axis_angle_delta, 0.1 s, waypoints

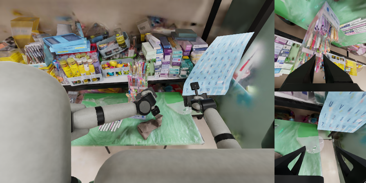R 590 -290 169, 74 -15 -65, 0 -98 22, 89. L 539 45 251, 65 24 -72, -53 83 -20, 22. Base. Camera 62 61 781, 70 2 -71, 0 -100 -2

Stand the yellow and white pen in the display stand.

right gripper: 8.9
left position: -1.3 0.8 -0.5; rotation: -0.90 0.35 0.25 6.5; gripper: 2.2
base: 0.0 0.0 0.0
